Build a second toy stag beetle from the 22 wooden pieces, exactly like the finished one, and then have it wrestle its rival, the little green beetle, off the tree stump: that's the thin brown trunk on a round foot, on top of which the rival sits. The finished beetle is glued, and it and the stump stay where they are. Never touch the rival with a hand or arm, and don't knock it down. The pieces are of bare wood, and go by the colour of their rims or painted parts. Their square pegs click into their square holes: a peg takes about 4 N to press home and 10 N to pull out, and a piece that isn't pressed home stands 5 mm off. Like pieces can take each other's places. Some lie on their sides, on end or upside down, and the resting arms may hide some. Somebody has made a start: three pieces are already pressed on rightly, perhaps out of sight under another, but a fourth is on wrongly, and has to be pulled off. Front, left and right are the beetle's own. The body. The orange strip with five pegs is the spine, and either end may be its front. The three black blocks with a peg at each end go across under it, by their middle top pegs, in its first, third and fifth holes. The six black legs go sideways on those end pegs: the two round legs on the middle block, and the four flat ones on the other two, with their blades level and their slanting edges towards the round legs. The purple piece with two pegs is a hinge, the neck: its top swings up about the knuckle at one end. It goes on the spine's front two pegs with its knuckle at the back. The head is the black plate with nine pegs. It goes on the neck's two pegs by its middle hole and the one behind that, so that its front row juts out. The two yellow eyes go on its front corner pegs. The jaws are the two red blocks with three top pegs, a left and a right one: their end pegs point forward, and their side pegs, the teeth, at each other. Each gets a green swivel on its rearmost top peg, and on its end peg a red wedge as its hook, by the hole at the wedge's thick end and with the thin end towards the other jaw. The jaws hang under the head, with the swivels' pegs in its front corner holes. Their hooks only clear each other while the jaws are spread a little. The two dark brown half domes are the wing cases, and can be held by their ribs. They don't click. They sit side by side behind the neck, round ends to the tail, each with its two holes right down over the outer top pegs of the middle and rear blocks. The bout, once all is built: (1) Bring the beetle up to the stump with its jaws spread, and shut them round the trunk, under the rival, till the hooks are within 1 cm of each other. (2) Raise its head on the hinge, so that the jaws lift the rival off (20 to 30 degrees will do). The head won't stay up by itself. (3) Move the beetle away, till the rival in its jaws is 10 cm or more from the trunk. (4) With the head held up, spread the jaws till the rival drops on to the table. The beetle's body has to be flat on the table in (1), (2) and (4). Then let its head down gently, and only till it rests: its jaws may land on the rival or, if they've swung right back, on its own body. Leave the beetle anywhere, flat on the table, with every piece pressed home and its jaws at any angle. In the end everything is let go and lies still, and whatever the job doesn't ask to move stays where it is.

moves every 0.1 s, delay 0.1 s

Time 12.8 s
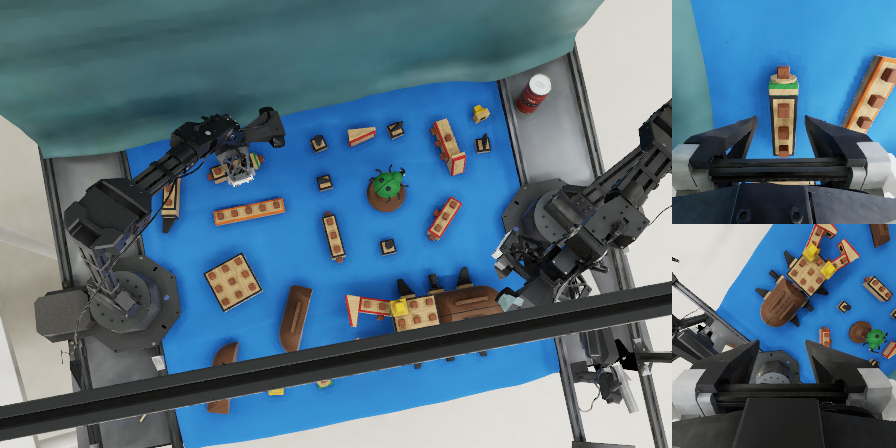C578 R573764277485598486421497562055 L439842356499600500536500407056

R500494500 L499504500
R500495500 L499505500
R500494499 L500505501
R500494500 L500503501
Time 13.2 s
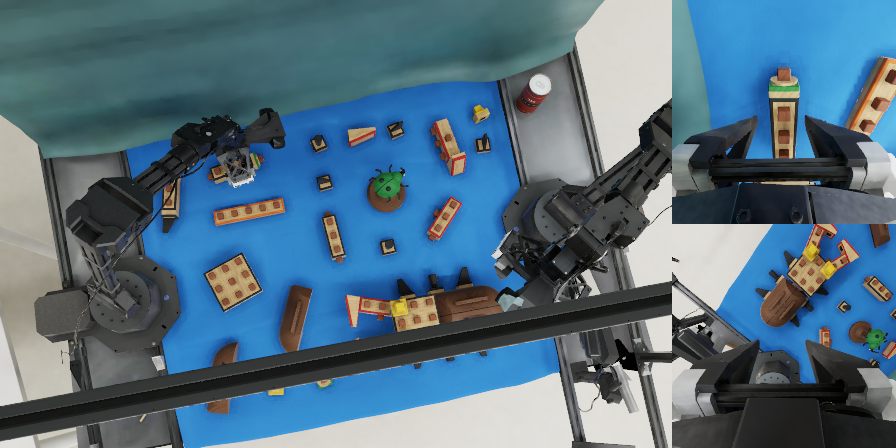C578 R573764277485598486421497562055 L439844356499600500536500407056

R499494500 L498504500
R500494500 L499506500
R500494500 L499504501
R500494500 L499503500
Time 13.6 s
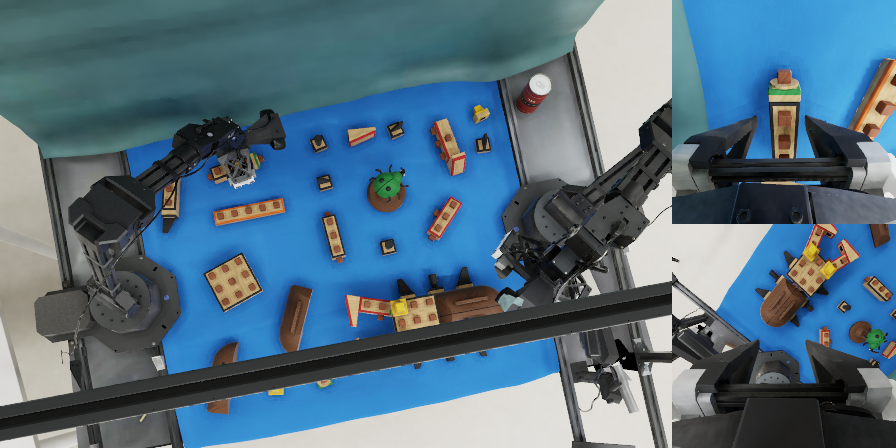C578 R573764277485598486421497562055 L439846356499600500536500407056

R500494499 L499502501
R500494500
R499494500
R500495500
